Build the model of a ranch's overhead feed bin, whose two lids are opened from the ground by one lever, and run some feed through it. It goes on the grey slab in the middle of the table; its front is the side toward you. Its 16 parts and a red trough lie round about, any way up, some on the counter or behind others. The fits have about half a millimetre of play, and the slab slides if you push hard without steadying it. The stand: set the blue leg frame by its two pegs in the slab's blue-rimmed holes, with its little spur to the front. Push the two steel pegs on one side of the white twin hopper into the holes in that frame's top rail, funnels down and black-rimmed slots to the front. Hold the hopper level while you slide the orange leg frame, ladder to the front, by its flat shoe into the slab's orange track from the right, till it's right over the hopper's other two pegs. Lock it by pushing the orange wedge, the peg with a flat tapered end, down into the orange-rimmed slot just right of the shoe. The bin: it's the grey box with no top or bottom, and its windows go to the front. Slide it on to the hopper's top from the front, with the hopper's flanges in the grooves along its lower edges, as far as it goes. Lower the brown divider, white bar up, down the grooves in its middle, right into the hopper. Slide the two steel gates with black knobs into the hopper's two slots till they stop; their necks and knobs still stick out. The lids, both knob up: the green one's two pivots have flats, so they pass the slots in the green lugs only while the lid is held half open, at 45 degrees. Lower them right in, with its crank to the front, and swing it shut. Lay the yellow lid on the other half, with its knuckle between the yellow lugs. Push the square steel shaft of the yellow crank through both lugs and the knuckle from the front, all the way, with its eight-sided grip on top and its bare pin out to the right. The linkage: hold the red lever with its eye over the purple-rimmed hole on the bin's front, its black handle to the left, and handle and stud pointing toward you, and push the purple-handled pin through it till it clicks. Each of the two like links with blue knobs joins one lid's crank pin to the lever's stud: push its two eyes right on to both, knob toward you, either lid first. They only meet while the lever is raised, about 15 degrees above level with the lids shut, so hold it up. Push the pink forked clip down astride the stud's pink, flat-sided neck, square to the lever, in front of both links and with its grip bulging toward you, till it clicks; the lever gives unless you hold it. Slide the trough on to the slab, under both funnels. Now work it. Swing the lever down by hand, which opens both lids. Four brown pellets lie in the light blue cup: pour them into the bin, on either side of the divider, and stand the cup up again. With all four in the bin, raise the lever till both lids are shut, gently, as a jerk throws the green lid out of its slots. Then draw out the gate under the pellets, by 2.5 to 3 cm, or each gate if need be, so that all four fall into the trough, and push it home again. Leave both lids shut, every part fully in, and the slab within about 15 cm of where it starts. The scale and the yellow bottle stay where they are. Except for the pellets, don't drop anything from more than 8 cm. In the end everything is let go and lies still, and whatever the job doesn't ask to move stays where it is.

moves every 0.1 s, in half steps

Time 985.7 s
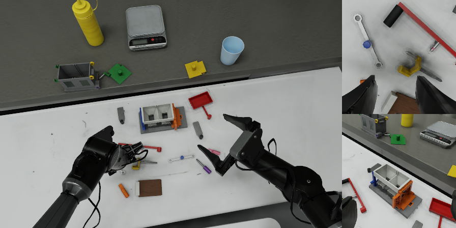C568 R527643295430537561563494577099 L464679280502600510584493554039

R481502491490494515500 L476542423467484491500
R487502494492496509500 L480538432469486493500
R492500497495498505500 L483534439472488496506
R494500499 L487532443474490496506
L488532445476492496500
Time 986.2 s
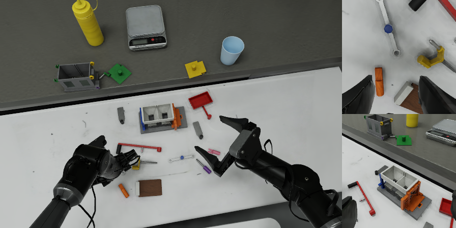C568 R525644294427537558562500578099 L460682272506600502580494559044

L490530448476492496500
R498496500 L491528452478492497500
L491528454478492497500
L491528454478492497500
L493528456478492497500
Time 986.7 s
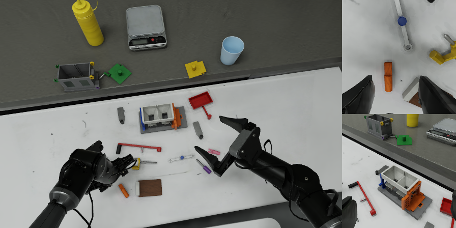C568 R525644294427537558562501578099 L459683268507600498579496561044

L496526461480494497500
L497524465482494497500
L499522469482494497500
L499522469482494497500
L499522471482496497500
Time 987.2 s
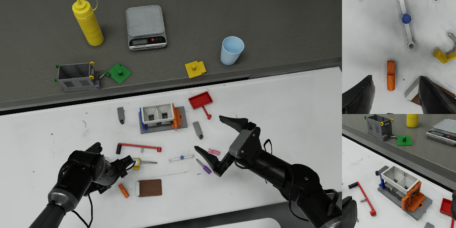C568 R525643294427536558562501578099 L458684267508600497578496562044

L499522469482496497500
L500520474484496499500
L499516480486498500500
L498510486490498500500
L499504492
